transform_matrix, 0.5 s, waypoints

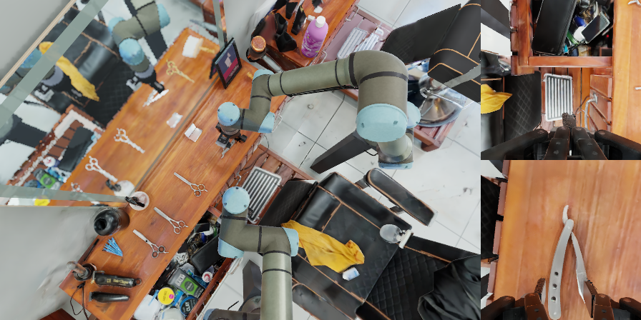R 514 -66 29, 0 0 -100, 99 12 0, 46. L 323 161 136, 0 1 -100, 100 1 0, 0. Camera 295 181 1221, 11 -15 -98, -82 -57 0
right matrix: -0.124 0.992 0.001 0.514 0.992 0.124 0.001 -0.066 0.001 0.002 -1.000 0.029; gripper: 0.046
left matrix: -0.006 1.000 0.001 0.323 1.000 0.006 0.005 0.161 0.005 0.001 -1.000 0.136; gripper: 0.000

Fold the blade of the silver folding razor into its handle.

right matrix: -0.169 0.986 0.001 0.515 0.986 0.169 0.002 -0.040 0.001 0.002 -1.000 0.014; gripper: 0.059
